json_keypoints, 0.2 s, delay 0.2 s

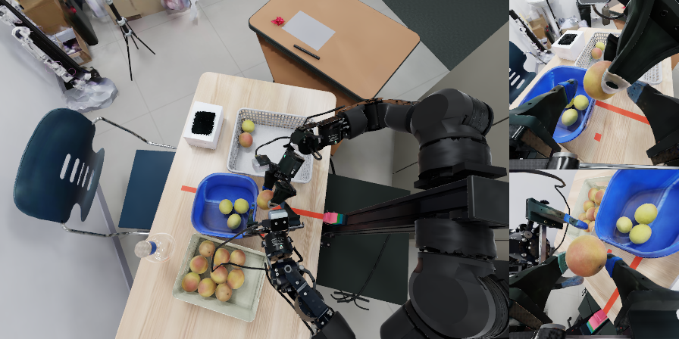R 299 13 191, 32 79 -53, 38 -62 -69, 49. L 299 22 196, 36 -86 -37, -93 -35 -11, 74. Camera 314 132 850, 6 -29 -95, -98 -20 0
{"right": {"points": [260.9, -81.1, 254.0, 286.1, 34.6, 214.4, 312.5, -8.2, 166.6]}, "left": {"points": [255.8, 124.6, 240.0, 255.5, 5.5, 190.6, 343.2, 38.4, 200.7]}}

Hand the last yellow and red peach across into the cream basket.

{"right": {"points": [261.4, -83.0, 253.1, 292.2, 22.8, 201.9, 306.7, -1.1, 175.7]}, "left": {"points": [259.8, 116.4, 237.4, 284.7, 7.2, 190.4, 320.1, 20.0, 194.6]}}
